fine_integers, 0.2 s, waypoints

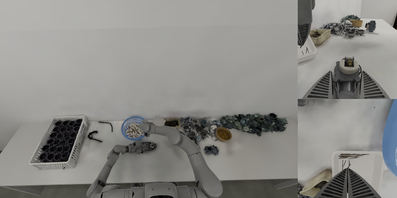R 648 -31 73, 43 -34 -84, 60 80 -2, 0. L 469 32 33, 25 -88 -41, -96 -28 0, 66. Camera -79 40 1299, 68 0 -73, -2 -100 -2
64754,-3129,7278,8042,24604,-2682,0,46916,3164,3255,17601,-13224,11372,6639

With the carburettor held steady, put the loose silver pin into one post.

63582,-2947,8856,6294,24953,-2128,0,46910,3255,3055,17648,-13231,11327,5760
